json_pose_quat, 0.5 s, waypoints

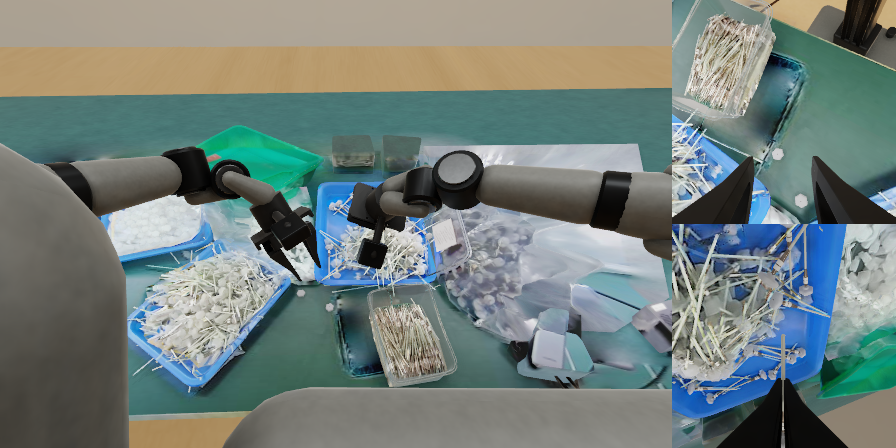R 531 8 150, 44 27 -85, 7 94 33, 1. L 401 111 167, -41 -47 -78, -54 81 -21, 36. Base. Camera 64 61 621, 70 0 -72, 0 -100 0
{"right": {"position": [0.531, 0.008, 0.150], "rotation": [0.219, 0.070, 0.960, 0.156], "gripper": 0.001}, "left": {"position": [0.401, 0.111, 0.167], "rotation": [0.271, 0.243, -0.913, 0.185], "gripper": 0.036}, "base": [0.000, 0.000, 0.000]}

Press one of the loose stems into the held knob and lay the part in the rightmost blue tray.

{"right": {"position": [0.622, 0.026, 0.121], "rotation": [0.154, 0.341, 0.911, 0.176], "gripper": 0.000}, "left": {"position": [0.418, 0.128, 0.134], "rotation": [0.121, 0.061, -0.988, 0.077]}}
